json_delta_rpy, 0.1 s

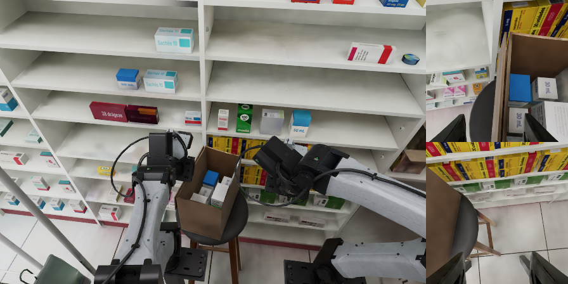R 181 -78 269, 55 -1 -83, -10 -99 -6, 50. L 242 202 233, 73 -15 -66, -15 -99 6, 45. Camera -265 55 886, 68 8 -73, 12 -99 0

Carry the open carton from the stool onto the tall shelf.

{"right": {"position": {"x": -3.2, "y": 14.0, "z": -6.4}, "rotation": {"roll": -0.3, "pitch": -0.5, "yaw": 0.5}, "grip": 0.45}, "left": {"position": {"x": -8.0, "y": 6.3, "z": -2.7}, "rotation": {"roll": 0.1, "pitch": 1.3, "yaw": -0.7}, "grip": 0.45}}
